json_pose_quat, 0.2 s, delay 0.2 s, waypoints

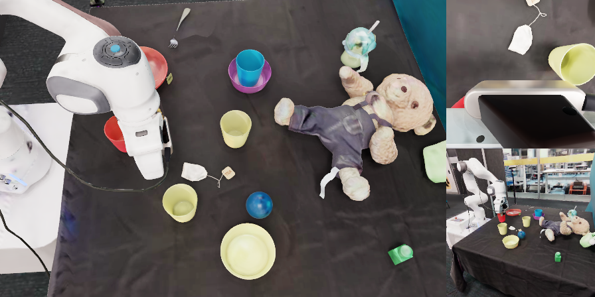R 408 -112 134, 2 -12 -99, 17 -98 12, 31. Camera 542 -483 851, 3 45 -89, 100 -6 0
{"arm": {"position": [0.408, -0.112, 0.134], "rotation": [0.059, 0.995, 0.086, 0.006], "gripper": 0.031}}

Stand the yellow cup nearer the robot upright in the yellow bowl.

{"arm": {"position": [0.441, -0.149, 0.130], "rotation": [0.060, 0.998, 0.032, 0.002], "gripper": 0.032}}
